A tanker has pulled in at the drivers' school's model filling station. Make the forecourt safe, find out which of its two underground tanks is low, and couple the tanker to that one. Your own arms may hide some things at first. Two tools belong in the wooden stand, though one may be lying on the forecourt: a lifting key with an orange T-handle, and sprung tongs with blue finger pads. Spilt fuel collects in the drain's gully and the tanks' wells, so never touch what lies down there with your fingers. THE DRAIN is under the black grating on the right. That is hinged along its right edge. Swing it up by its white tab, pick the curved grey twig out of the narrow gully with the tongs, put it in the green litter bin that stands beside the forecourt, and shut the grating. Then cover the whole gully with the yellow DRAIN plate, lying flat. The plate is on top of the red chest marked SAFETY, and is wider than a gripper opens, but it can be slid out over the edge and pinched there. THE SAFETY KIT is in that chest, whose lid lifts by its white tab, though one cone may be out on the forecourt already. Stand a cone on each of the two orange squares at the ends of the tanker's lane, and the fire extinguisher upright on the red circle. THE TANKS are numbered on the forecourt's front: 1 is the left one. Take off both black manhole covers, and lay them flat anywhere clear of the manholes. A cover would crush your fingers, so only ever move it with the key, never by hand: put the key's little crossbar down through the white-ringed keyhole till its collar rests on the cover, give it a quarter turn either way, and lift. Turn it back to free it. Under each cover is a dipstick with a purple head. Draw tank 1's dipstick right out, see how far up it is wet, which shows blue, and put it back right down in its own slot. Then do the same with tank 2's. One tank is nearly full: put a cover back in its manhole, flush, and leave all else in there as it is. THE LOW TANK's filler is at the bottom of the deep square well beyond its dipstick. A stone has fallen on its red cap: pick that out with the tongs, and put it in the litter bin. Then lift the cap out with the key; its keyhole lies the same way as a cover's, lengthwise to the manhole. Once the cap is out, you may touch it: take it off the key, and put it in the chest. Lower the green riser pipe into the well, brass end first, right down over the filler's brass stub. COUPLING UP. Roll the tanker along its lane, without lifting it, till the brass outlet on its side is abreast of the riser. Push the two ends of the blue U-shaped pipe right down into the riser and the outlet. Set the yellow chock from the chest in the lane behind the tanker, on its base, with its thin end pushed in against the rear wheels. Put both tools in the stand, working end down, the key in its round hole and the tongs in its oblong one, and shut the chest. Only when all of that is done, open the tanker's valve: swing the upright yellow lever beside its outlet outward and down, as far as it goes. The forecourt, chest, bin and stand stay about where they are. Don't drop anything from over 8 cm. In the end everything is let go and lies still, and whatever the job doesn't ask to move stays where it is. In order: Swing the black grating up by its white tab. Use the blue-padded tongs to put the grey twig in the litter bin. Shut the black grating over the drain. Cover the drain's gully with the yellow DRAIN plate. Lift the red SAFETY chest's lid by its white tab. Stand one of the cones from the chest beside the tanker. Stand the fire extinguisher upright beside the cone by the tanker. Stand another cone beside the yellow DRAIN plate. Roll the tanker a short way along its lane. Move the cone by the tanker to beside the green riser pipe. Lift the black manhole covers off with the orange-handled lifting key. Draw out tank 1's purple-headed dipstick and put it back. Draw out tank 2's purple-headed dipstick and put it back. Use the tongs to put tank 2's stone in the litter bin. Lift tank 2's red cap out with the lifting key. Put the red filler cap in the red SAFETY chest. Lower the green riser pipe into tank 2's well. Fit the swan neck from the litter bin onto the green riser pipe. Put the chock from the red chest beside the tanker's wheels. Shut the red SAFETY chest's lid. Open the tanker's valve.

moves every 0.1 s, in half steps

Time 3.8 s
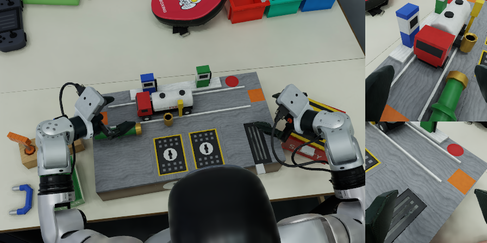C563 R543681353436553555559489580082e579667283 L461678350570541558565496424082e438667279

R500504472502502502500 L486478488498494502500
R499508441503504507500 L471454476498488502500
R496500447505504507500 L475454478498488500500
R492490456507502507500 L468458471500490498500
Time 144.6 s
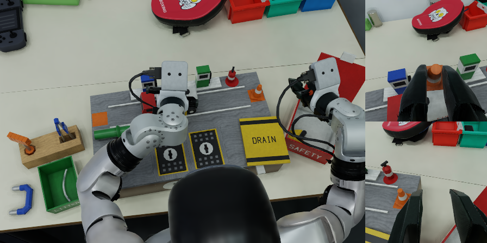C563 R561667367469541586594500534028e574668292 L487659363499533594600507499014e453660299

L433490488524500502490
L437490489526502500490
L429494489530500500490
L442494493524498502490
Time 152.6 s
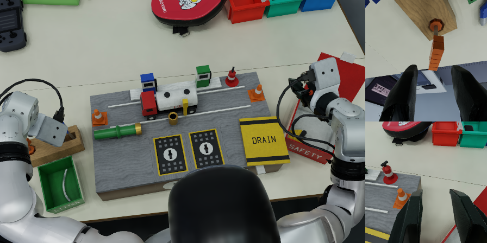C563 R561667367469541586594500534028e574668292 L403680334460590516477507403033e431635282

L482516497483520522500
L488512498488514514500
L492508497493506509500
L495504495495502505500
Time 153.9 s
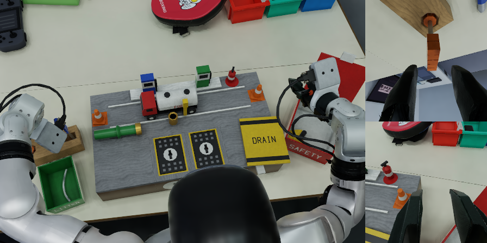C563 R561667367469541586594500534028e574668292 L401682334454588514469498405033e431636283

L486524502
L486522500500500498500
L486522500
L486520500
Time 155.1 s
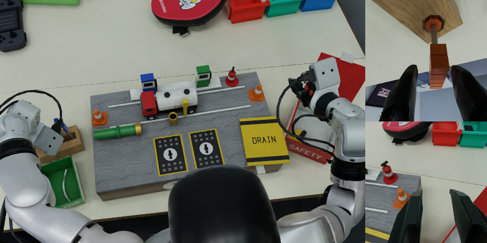C563 R561667367469541586594500534028e574668292 L397689335456588515468500405033e434639287

L497506495
L497504495500500500473
L499504496500500500473
L499502496500500500485
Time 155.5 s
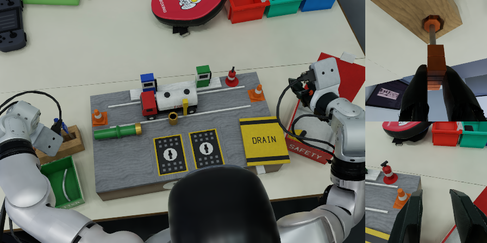C563 R561667367469541586594500534028e574668292 L397690335456588515468500405013e433640287

L497502495498500500494
L499502496498500500494
L498502498498500500494
hold
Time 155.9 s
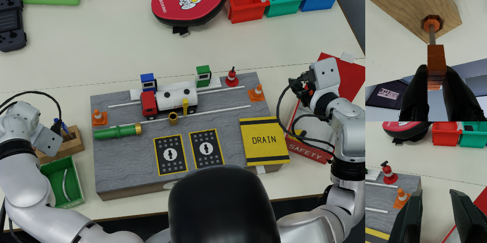C563 R561667367469541586594500534028e574668292 L397690335456588515468500405013e433640287

hold
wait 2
L500490498
L500480498
L502470500
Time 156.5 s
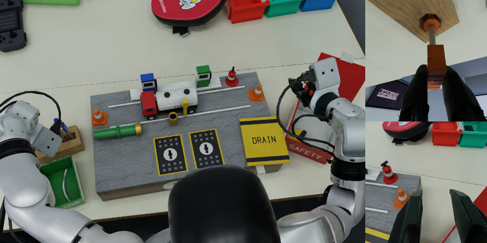C563 R561667367469541586594500534028e574668292 L397688335455588514468498405013e434639287

L502464502
L502464502
L502464502
L502464502
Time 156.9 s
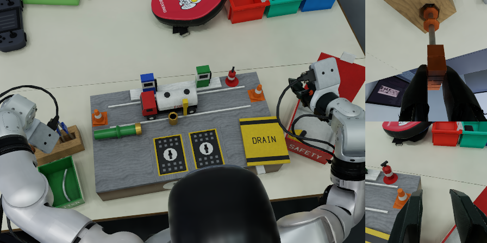C563 R561667367469541586594500534028e574668292 L396683334455588513467497406013e434637287

L502462502
L502474502
L503484505
L522452503504506503490
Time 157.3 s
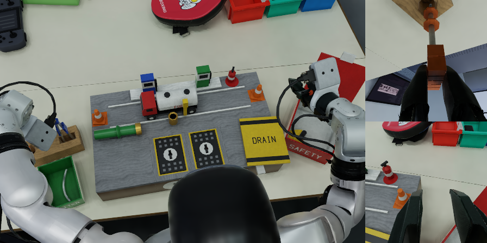C563 R561667367469541586594500534028e574668292 L396680334454588513468497405013e434635287

L542412502503512508490
L576400503502518514490
L606416508500522514490
L607440504498518512490
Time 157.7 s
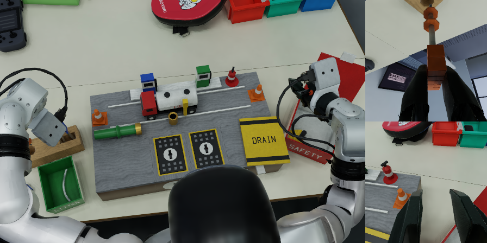C563 R561667367469541586594500534028e574668292 L407664333447583516460492409013e432629281

L600454505501516508490
L591462501501514508490
L561476499501510504490
L556490492495506503490
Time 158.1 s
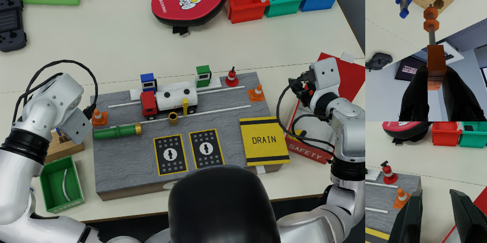C563 R561667367469541586594500534028e574668292 L420657334444580522453491412013e433624280

L564494491493508505490
L580482494497510508490
L584494490493512507490
L581498488491510507490
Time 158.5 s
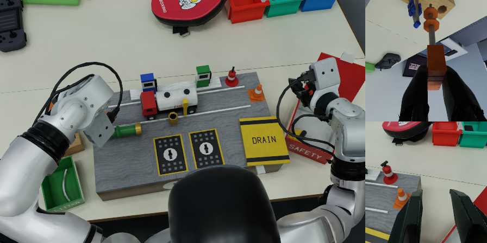C563 R561667367469541586594500534028e574668292 L433654333441577524448486416013e438615281

L570498490493508505490
L572500490493510507490
L576498491493514507490
L561498495495512505490
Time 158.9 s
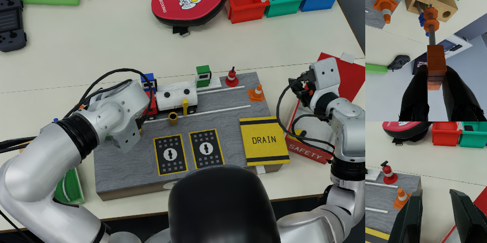C563 R561667367469541586594500534028e574668292 L446653332438574525442478422013e446609285

L557500494495512503490
L565500496493514503490e551470512
L578498495493520505490e559466511
L572504492492520503490
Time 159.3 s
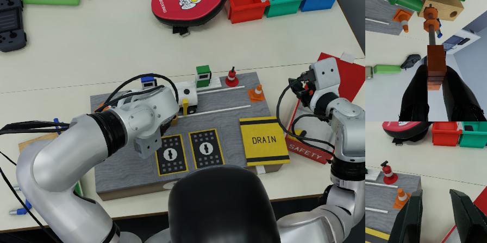C563 R561667367469541586594500534028e574668292 L458653331438573529435472429013e454604287

L562510493490520499490
L563508497492522497490
L561506499495524493490e541480494
L557508498495522491490e540476488
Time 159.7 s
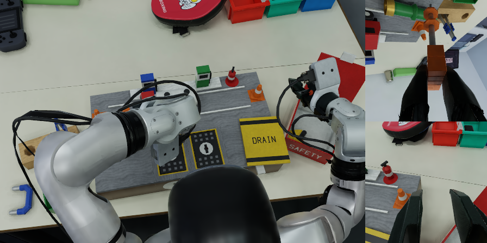C563 R561667367469541586594500534028e574668292 L468655331443574535425470440013e460602288

L545510495493520491490
L539518496490520488490
L539514498494520487490
L543514498496522485490e509492491
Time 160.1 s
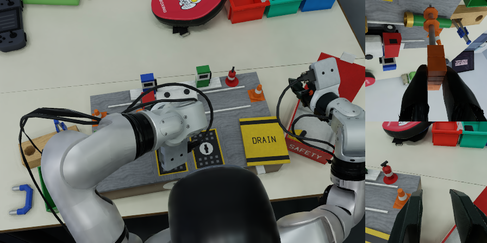C563 R561667367469541586594500534028e574668292 L475657330452579538417473451013e463601287

L539514498496520483490e507492491
L535516497496520483490
L531520496497518481490
L531520498499518482490
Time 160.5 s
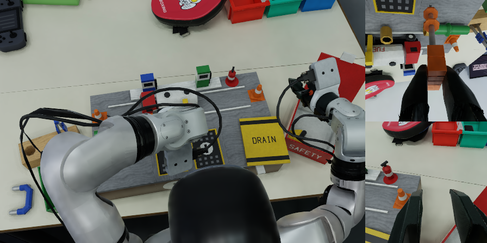C563 R561667367469541586594500534028e574668292 L480660329464584540410480462013e463600287

L530522500501518482490
L530522502503520482490
L524520504503518482490
L520518503504516484490
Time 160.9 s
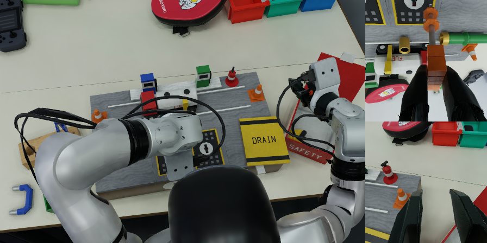C563 R561667367469541586594500534028e574668292 L484665329477588543405489471013e461601287

L516516504504512488490
L510508503503508492490
L505508505503506492490
L503510505503508492490
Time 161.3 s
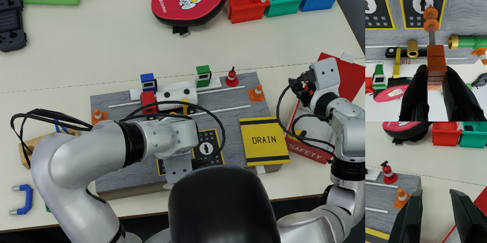C563 R561667367469541586594500534028e574668292 L486667329484588544403494476013e459602288

L506514503503510490490
L505514505503510490490
L503508505503506494490
L501502504
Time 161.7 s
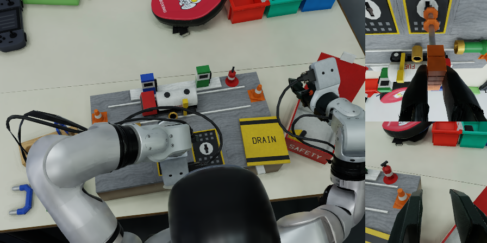C563 R561667367469541586594500534028e574668292 L486670329490589545402498481013e457603288

L501498504
L504498503
L503496505
L503496505
